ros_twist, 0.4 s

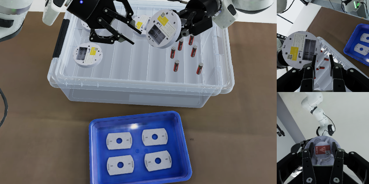R 469 -30 400, -77 63 5, -57 -72 39, 46. L 440 61 423, -15 -80 -59, -58 55 -60, 28. Camera 1 13 910, 50 4 -87, 7 -100 -1

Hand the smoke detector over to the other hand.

right_twist: {linear: {x: -0.049, y: 0.002, z: 0.019}, angular: {x: 0.20, y: 0.04, z: -0.10}}
right_gripper: {position: 0.005}
left_twist: {linear: {x: -0.006, y: 0.026, z: -0.102}, angular: {x: 0.03, y: 0.24, z: 0.27}}
left_gripper: {position: 0.028}
